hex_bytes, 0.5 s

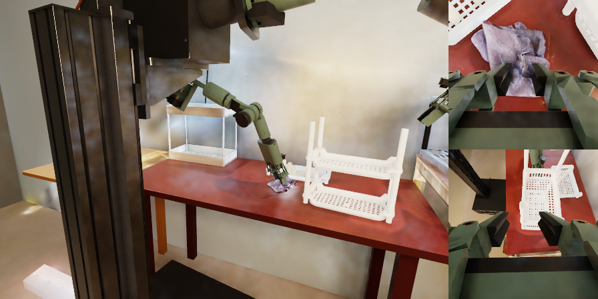R 561 93 722, -54 80 28, 47 1 88, 46. L 242 396 1035, 38 91 15, 42 -3 -90, 29. Camera 429, 0 24 97, 100 -1 0

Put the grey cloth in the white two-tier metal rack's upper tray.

8008008008008008006378FD77F4D08087FF7FEFFF
